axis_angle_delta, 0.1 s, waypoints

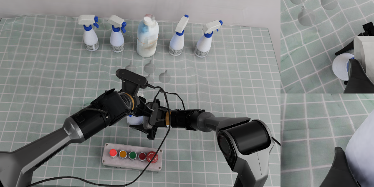R 305 4 43, 15 89 -44, 99 -17 0, 56. L 301 6 200, 47 -23 -85, -42 -91 0, 26. Camera -2 3 861, 44 -2 -90, 2 -100 3

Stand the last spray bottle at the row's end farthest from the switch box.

right position: 0.0 0.0 0.0; gripper: 4.6
left position: -0.2 0.1 -0.5; rotation: -0.98 0.15 0.10 0.8; gripper: 1.5
